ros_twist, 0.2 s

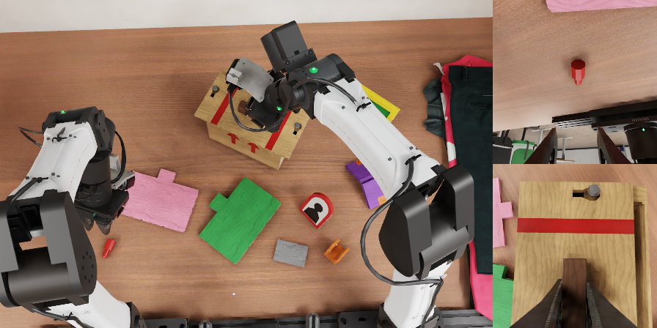R 413 6 173, 25 45 -86, 88 -48 1, 18. L 207 313 97, -47 18 -87, -34 -94 -2, 32. Camera 24 31 896, 36 -1 -93, -4 -100 0

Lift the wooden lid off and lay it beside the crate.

right_twist: {linear: {x: -0.001, y: -0.001, z: -0.002}, angular: {x: 0.00, y: 0.00, z: 0.00}}
right_gripper: {position: 0.000}
left_twist: {linear: {x: 0.000, y: 0.000, z: 0.000}, angular: {x: 0.00, y: 0.00, z: 0.00}}
left_gripper: {position: 0.032}
